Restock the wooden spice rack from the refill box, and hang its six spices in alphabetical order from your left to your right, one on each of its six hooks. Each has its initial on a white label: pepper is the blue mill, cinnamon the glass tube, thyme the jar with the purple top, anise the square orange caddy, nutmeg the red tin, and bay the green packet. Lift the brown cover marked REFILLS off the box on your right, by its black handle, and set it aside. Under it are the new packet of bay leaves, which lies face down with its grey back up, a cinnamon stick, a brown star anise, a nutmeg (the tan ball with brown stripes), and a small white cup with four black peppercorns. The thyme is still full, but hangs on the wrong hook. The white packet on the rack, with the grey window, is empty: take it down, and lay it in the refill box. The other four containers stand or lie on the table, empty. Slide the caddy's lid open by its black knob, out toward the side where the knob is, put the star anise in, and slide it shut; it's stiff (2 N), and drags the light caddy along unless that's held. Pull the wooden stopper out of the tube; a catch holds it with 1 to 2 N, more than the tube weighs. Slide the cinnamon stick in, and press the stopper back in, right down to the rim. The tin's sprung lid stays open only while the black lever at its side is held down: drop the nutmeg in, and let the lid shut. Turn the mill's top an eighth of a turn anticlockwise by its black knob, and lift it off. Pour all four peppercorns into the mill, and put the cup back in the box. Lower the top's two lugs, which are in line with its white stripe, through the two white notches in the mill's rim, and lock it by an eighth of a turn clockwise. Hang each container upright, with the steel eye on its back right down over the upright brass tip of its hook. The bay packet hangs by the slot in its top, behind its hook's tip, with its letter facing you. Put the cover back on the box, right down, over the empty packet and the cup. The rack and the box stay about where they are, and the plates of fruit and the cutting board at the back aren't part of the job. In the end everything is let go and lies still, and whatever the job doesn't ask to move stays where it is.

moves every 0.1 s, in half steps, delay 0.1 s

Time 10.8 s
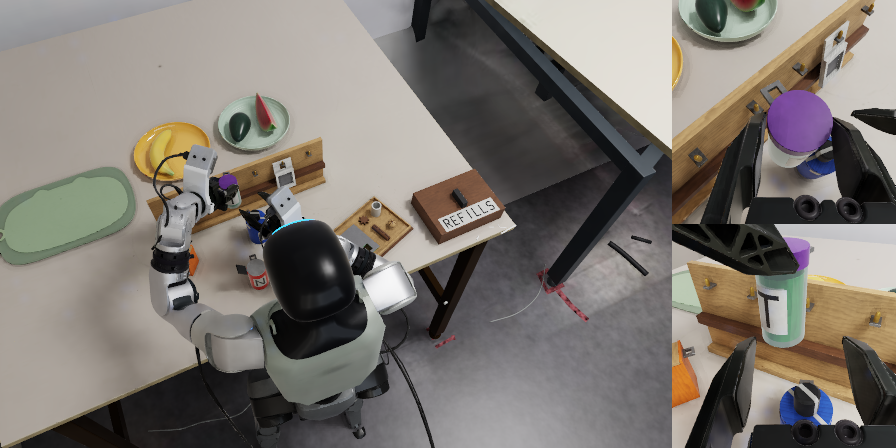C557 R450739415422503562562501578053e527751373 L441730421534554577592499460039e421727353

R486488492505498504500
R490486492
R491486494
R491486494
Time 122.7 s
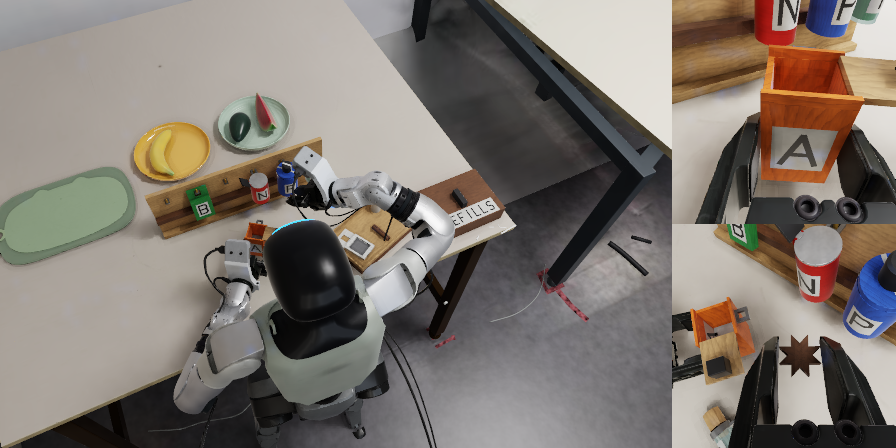C557 R469740417422555530542510590024e544722388 L454762406518519597598499482042e431752318

R413528437509460484490
R427536445510468485490
R455540473508484490490e454520507
R471534492506494496490
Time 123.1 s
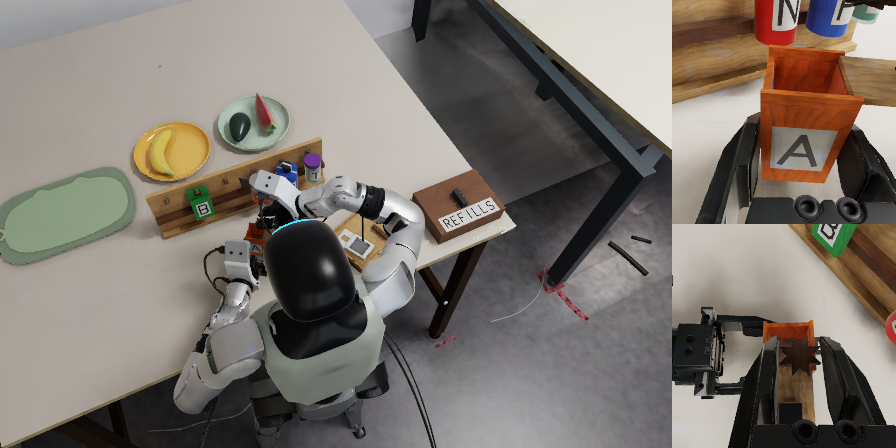C557 R454745404421560512518504598024e531724394 L454762406518519597598499482042e431752318

R488516508
R493502508
R493492506
R493492506
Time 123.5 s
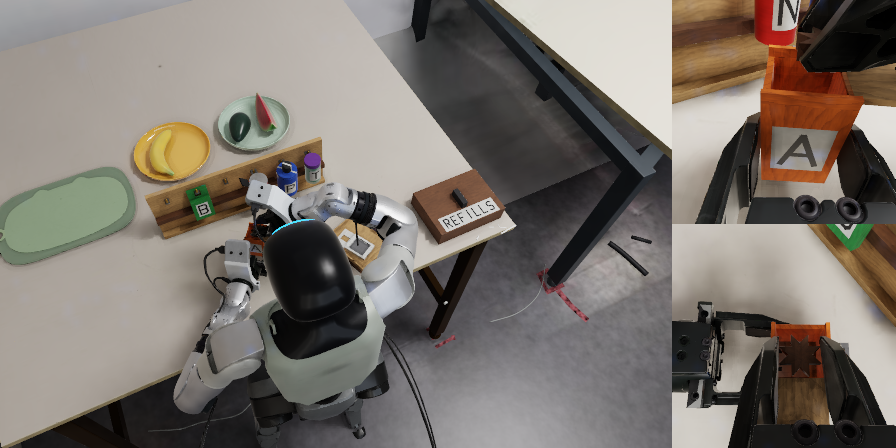C557 R452749404423562512516502599024e528726394 L454762406518519597598499482042e431752318

R493492506
R493490506
R496492505
R497494501
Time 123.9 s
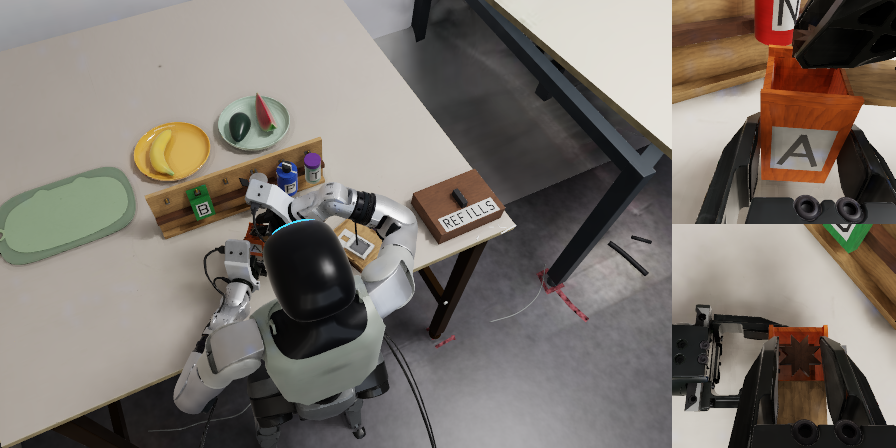C557 R452749404422562512516502599024e528726394 L454762406518519597598499482042e431752318

R497496501
R499496502
hold
hold
hold
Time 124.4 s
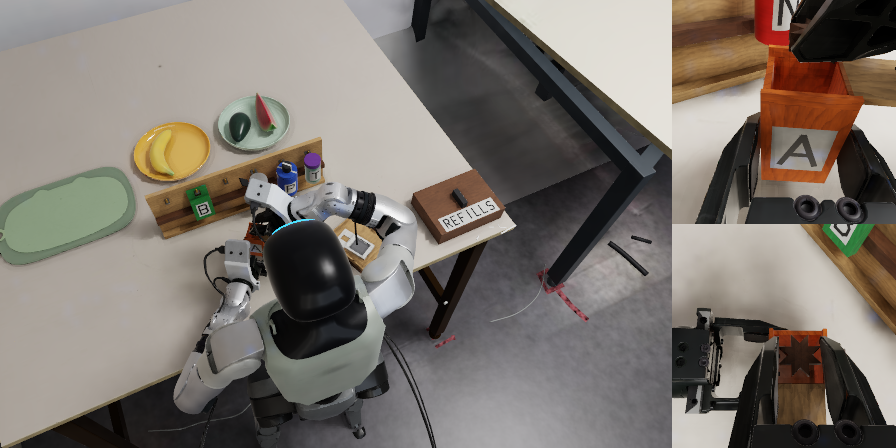C557 R451749404422561512516501599024e528726394 L454762406518519597598499482042e431752318

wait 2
R500506500
R497514501499502502490
R497514501500502500514
R499510497498500499510
R499506497498500499507
R499504497
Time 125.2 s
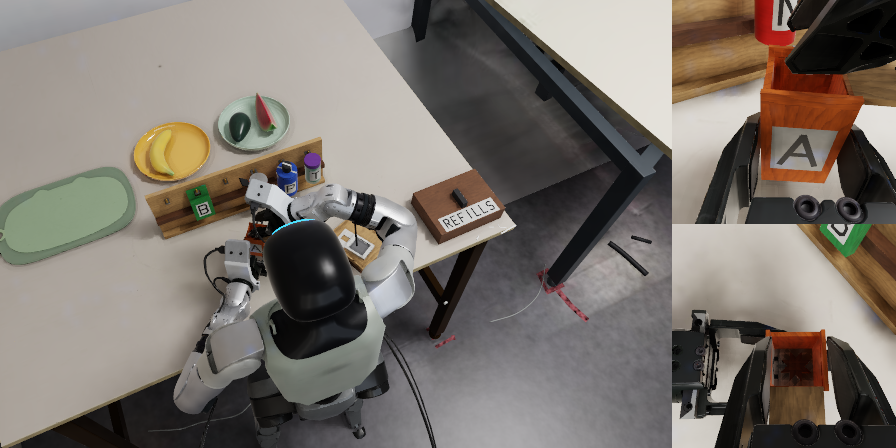C557 R451749405421560513517502598034e528727393 L454762406518519597598499482042e431752318

R499504497
R501504496
R501504496
R501504498
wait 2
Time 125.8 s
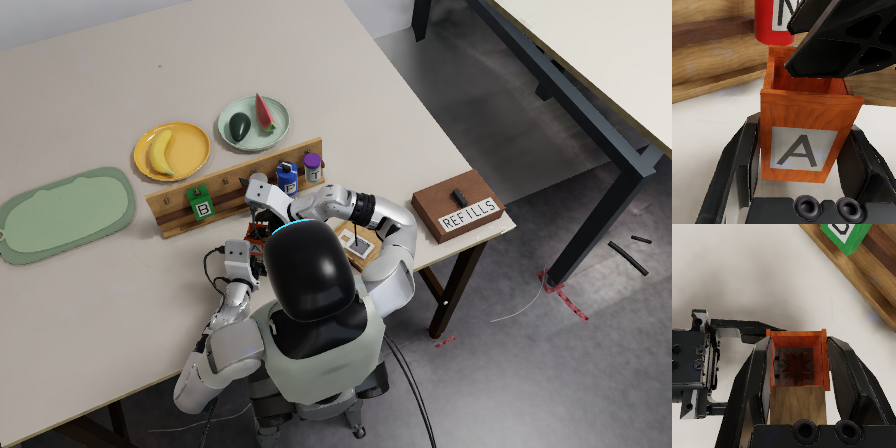C557 R451750405421560513518502598034e528727393 L454762406518519597598499482042e431752318

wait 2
R519500497
R537500493
R553496487
R555492481
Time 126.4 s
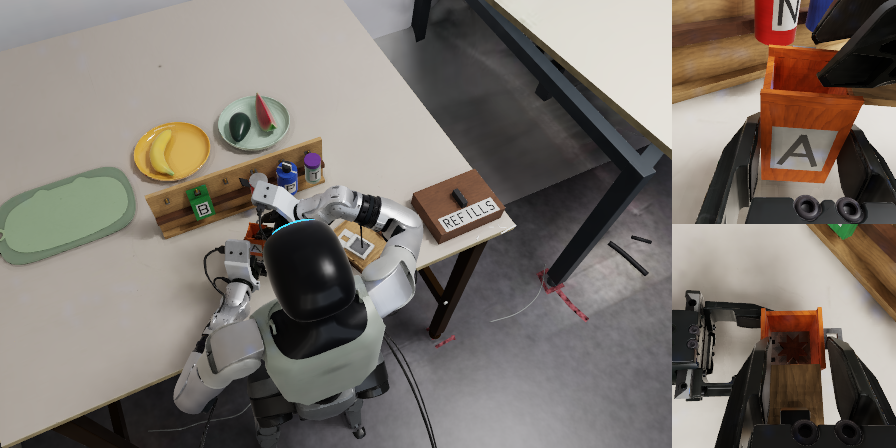C557 R456751405422562514519502598034e532727392 L454762406518519597598499482042e431752318

R547494485
R536496486
R516494492
R505494498
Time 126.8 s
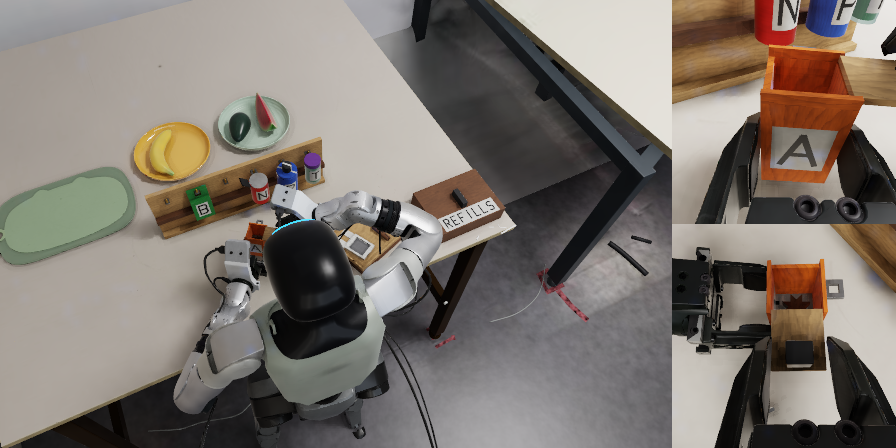C557 R464751402422561512518503598034e541727389 L454762406518519597598499482042e431752318

R500496500502498501467
R501496503502498501467
R501498503503500499482
R502498501500500500485
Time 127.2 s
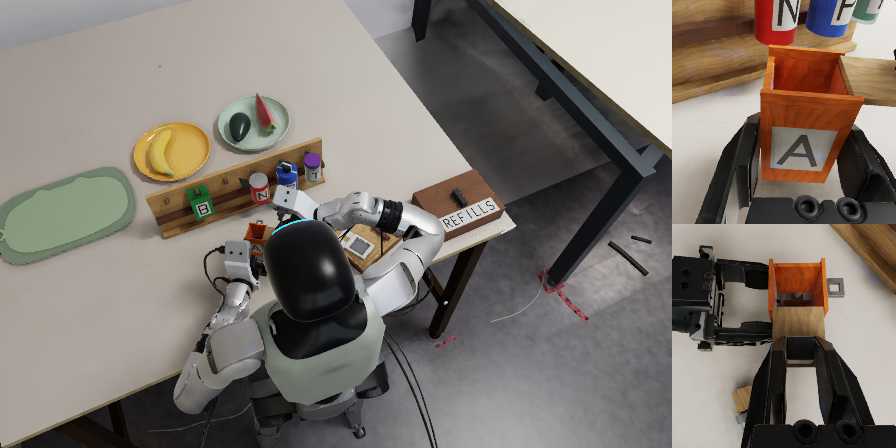C557 R464751402421561512517502598016e541726388 L454762406518519597598499482042e431752318

R502498501500500500485
R502498501500500500485
R490498503
R479498504
R469500507
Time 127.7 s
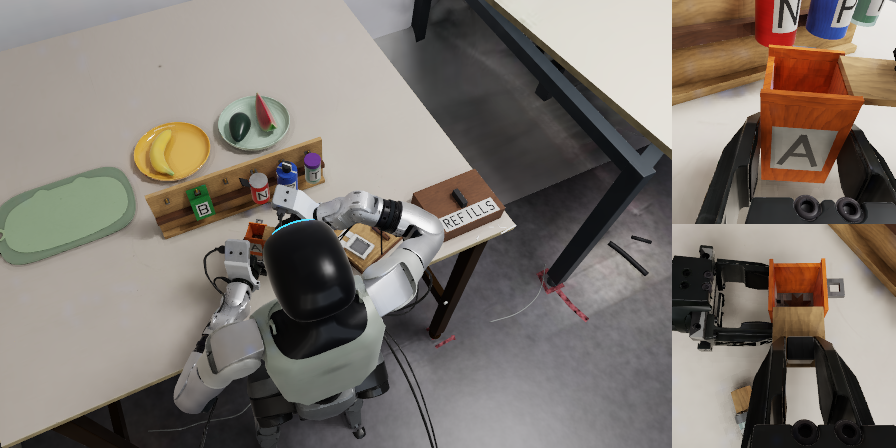C557 R463751402422561512517502599016e541726389 L454762406517519597598499483042e431752318

R465502505
R465502505
R467502506
R467500506
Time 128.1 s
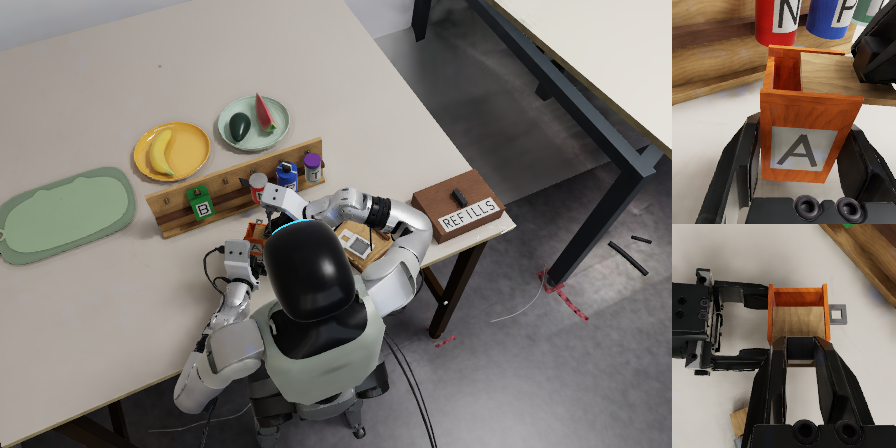C557 R458751403422561512517502599016e535727391 L454762406517519597598499482042e431752318

R467500506
R477500504
R488500502
R494498500
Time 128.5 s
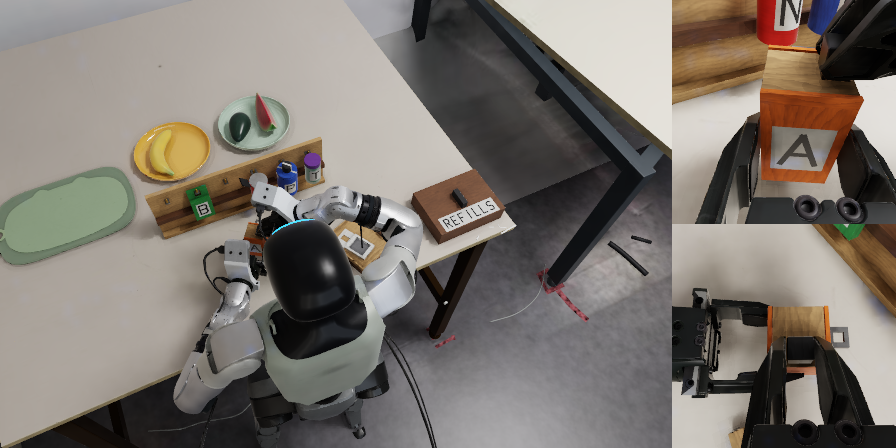C557 R454751404422561512517502599016e531727393 L453762406517519597598499483042e431752318

R494498500
R494498500
R494498500
R494496500
R496496500
R496496499
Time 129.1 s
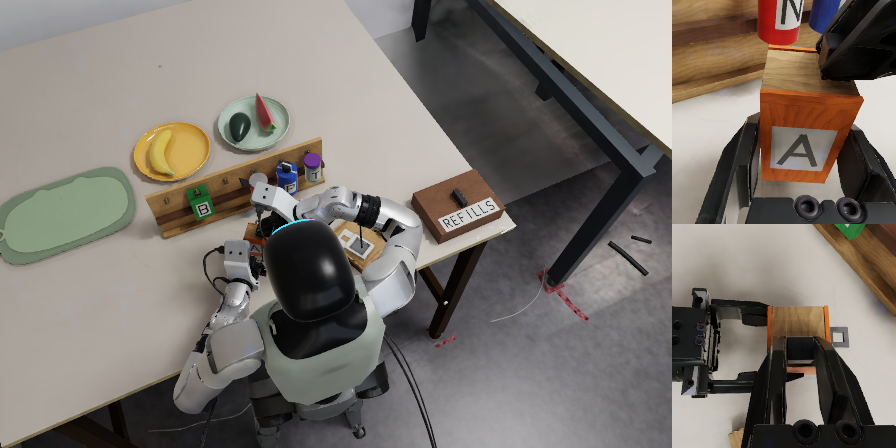C557 R454751404422562512517502599016e531727393 L453762406517520597599500483042e431752318

R496498499
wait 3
R498498499502500501517
R498498499502500501517
R500500500500500500513
R506506500 L491498501
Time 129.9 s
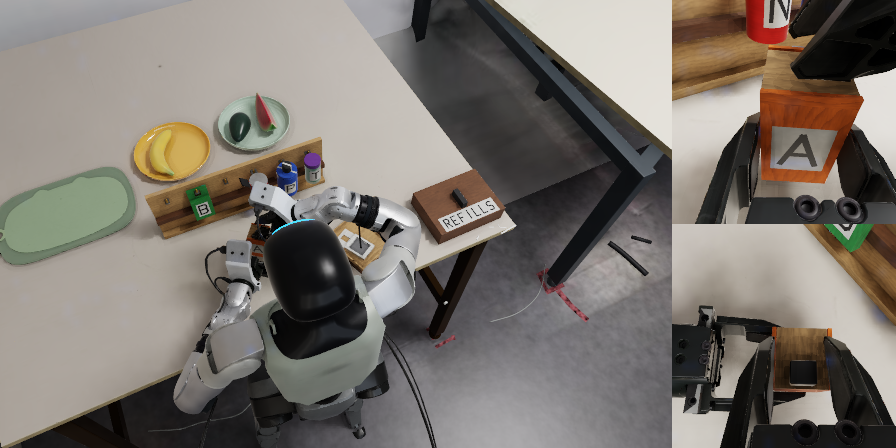C557 R452750404420559512517502599030e530728393 L455762405520520596598499480042e431752318

R506506500 L493498501
R506504500 L493498501
L496498500
R516486498 L496498500
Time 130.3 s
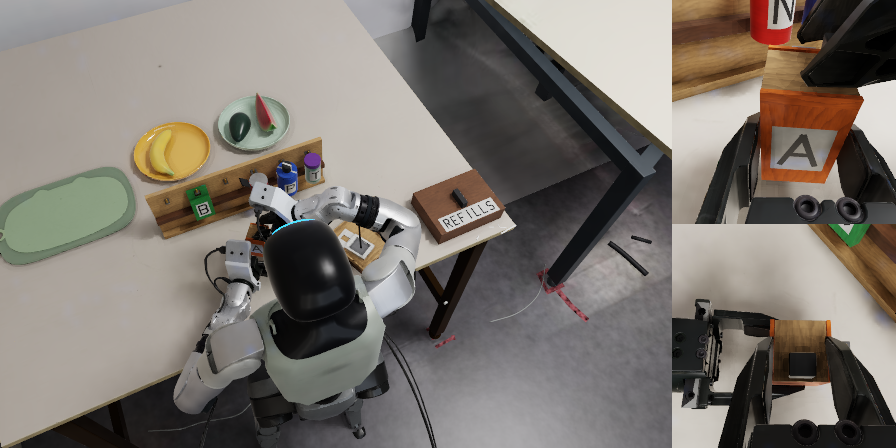C557 R453751404421561512517502599031e530727393 L454762405519519596598499481042e431752318

R527472496
R542482482499492491500
R550498468499484480500
R552530456500474468506 L483496500498494499490
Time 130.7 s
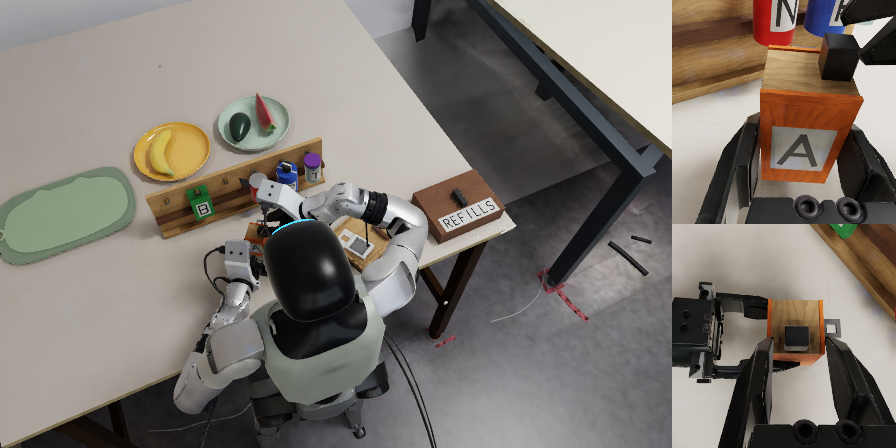C557 R458748403424563512515500599031e534725393 L454762406518519596598499482042e431751318

R549556449498466458506 L463488500498486499490
R547574448499466454506 L426476500500472500490
R550578456500468452500 L401466499500462500490
R545570458499472459500 L382458500500454500490
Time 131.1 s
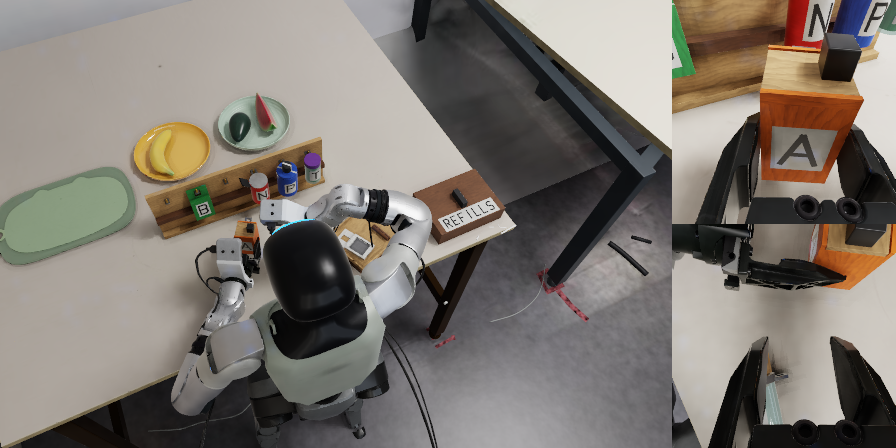C557 R466755396437577500499499600038e535721393 L448760406510519598599500489042e430751317

R540560464500476463500 L377454500501452498490
R530546473500482472500 L375454499501450498490
R522534483502486479500 L377452500500452500490
R513520490500492489500e494486504 L392460506500460500490
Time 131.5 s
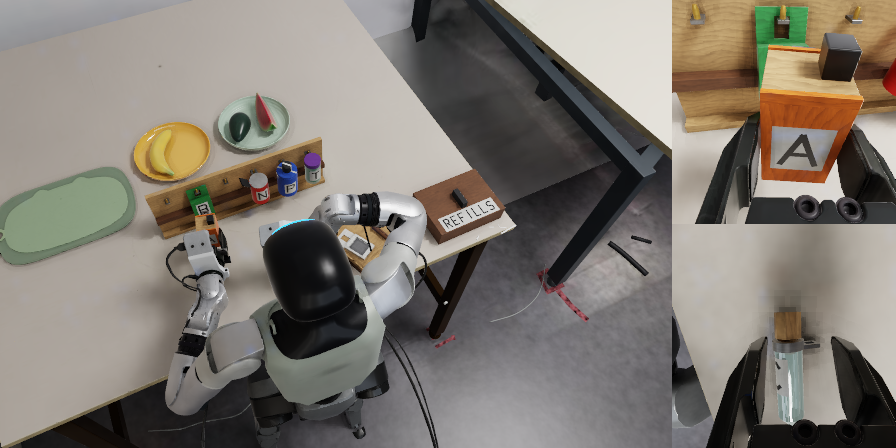C557 R472765389455589491483501599039e532721395 L427753406482519597598499518042e428749317

R506510496500496494500e499484504 L407470512500468500490
R501504496 L433490521498480499490
R501506496 L457502526498488499490
R501504498 L477506519
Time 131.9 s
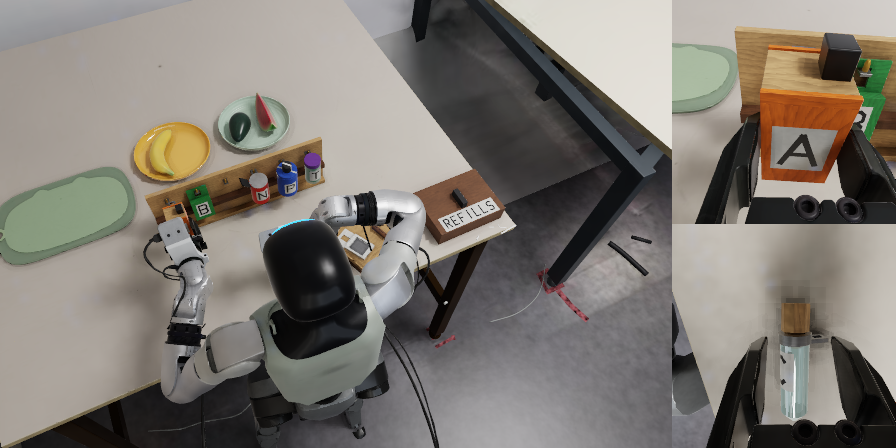C557 R474767388460591490478501598039e531718395 L412746408463518591593500537042e426748322

L490504509
L497500503
L499498504
L499498504
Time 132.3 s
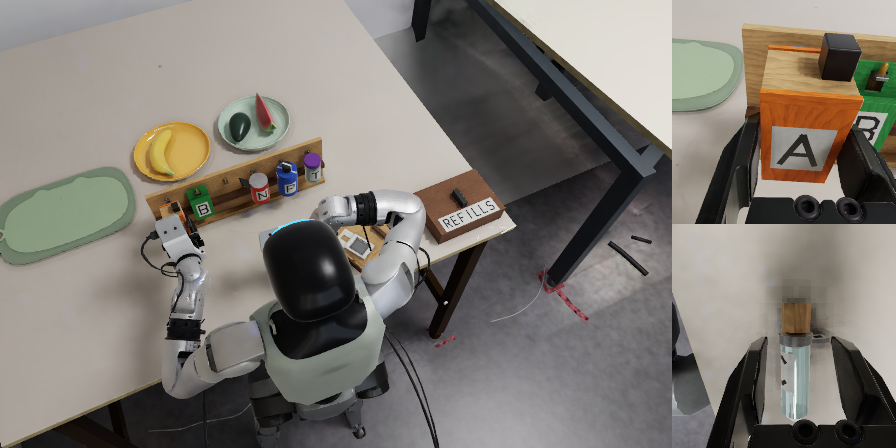C557 R474767388461591490479502598039e531718395 L409748410461519590592499540042e426748324

L499498504
L499498504
L499496502
hold
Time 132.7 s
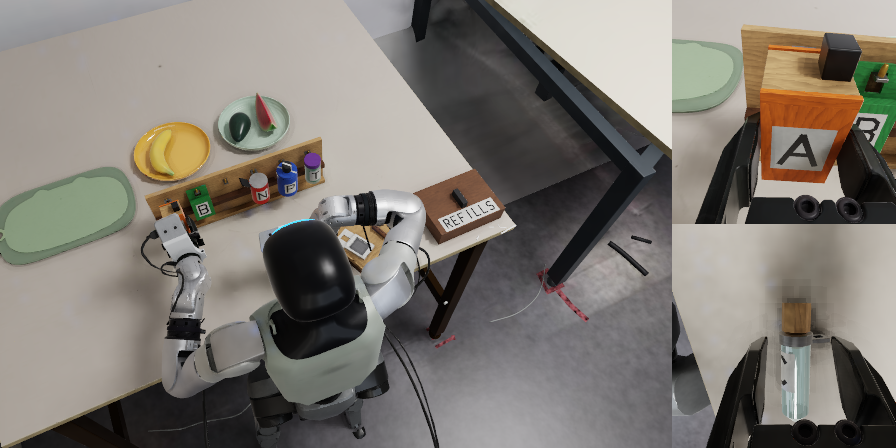C557 R474767388461591490479502598039e531719395 L409748410461519590592499540042e426748324

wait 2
R490522498 L494502510
R479544494 L486508518
R477552497 L482512523
R481546505 L483514521
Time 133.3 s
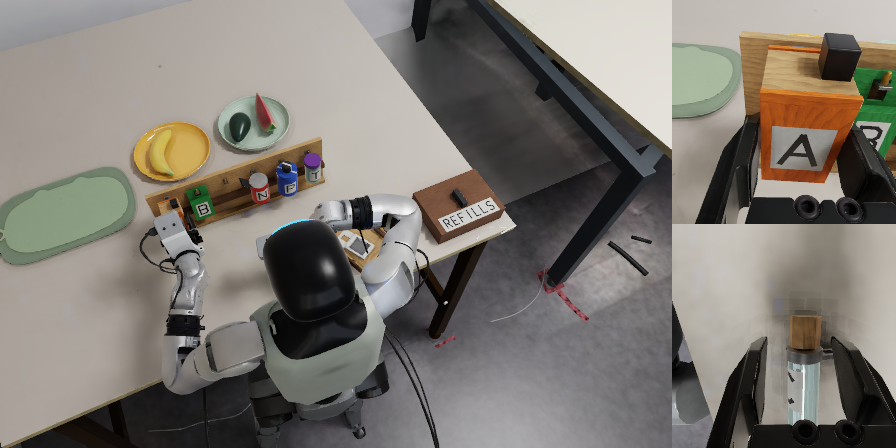C557 R472771386461591488479504598039e529721395 L408747412461518590592499540042e425748326

R489528506 L490510513
R496512505 L496506505
R499502504502502501461 L500510500
R499500502502502501461 L501514498
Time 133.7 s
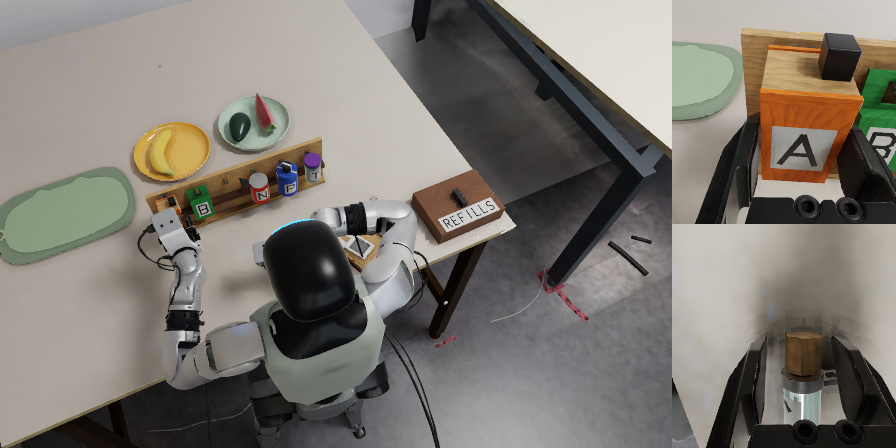C557 R470776386461591489479503598032e527724395 L406749414461519590592499540042e426748328

R499500502502500501476 L501520498
R499500502502500501479 L499526497
R500500500500500500479 L501518498
R500500500500500500479 L499510497
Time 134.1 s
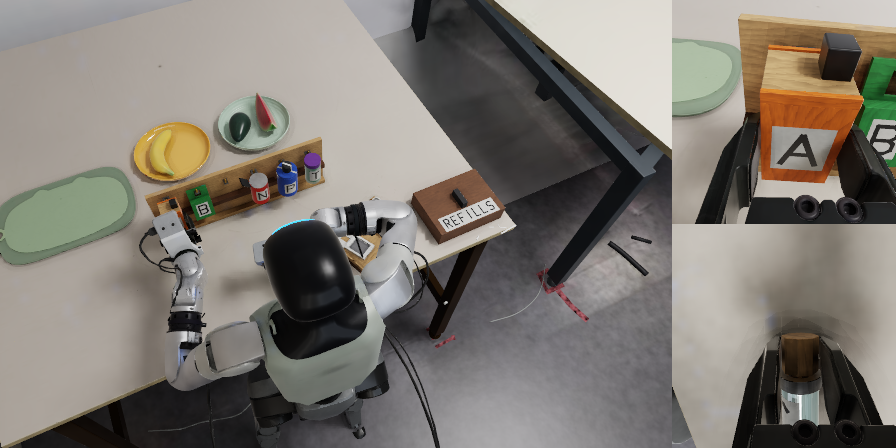C557 R470776387460591490480502598022e527724394 L406752414461519590592499540042e426748328

R500482500 L501506498
R500464500 L501506498
R495450502498500510490 L501506498
R493446506495504517490 L501506498
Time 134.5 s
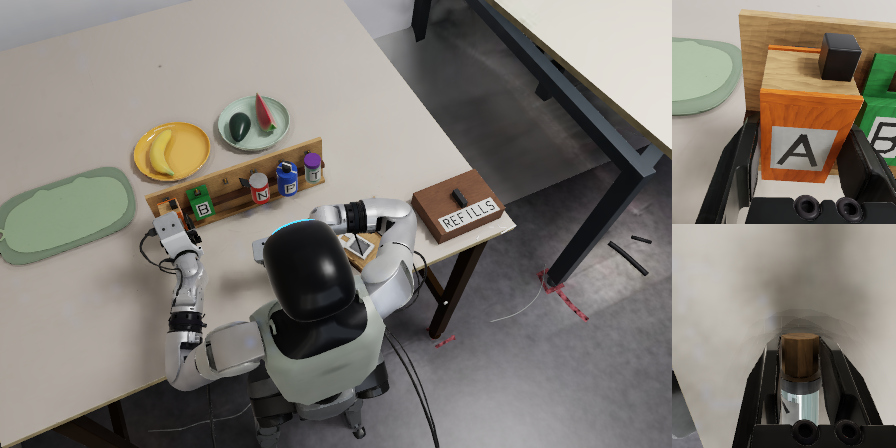C557 R470773387460591490480502598022e528724395 L406752414461518590592499540042e427748328

R487450512492508531490 L501504498
R476452512488508545490
R470456520489510554490
R464454526491512559490
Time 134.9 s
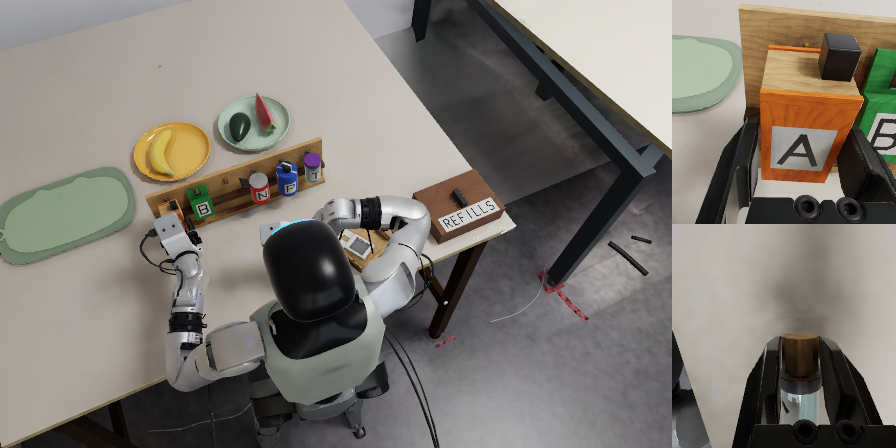C557 R469767389445582488486505599022e535722393 L406753414461519590592499540042e427749327

R463452528490512563490
R463450533492514563490
R466450536493516564490
R469448535492516563490
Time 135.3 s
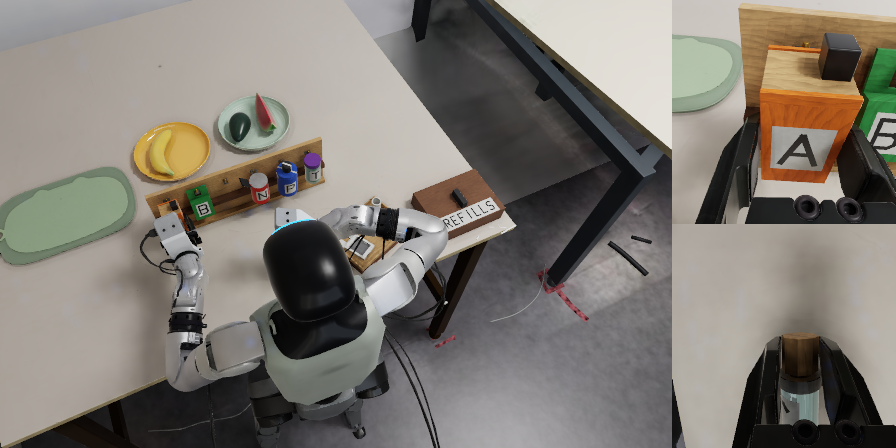C557 R465762392422561488492510599022e543727387 L406753414461519590592499540042e427749327

R472450536492516563490
R472448536492514563490
R475450535492516562490
R477452536493516560490
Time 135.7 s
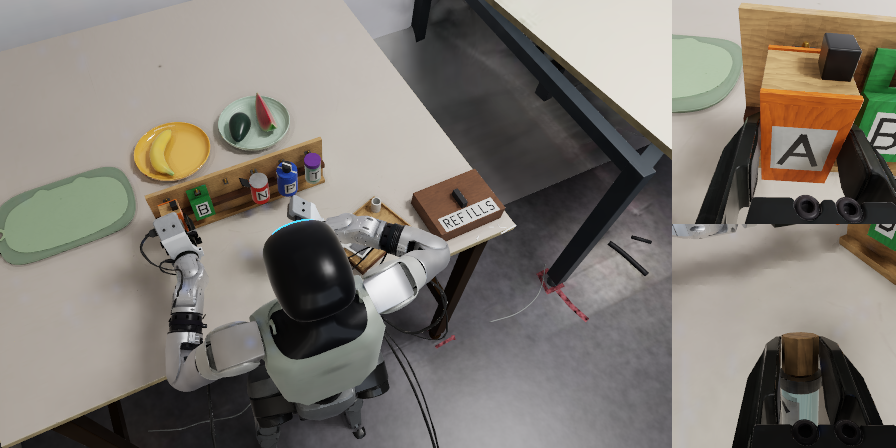C557 R460756397404528493498516599022e545735381 L406753414461519590592499540042e427749327

R482454534492516557490
R485458533493516555490
R489464528494514547490
R493470523495510539490
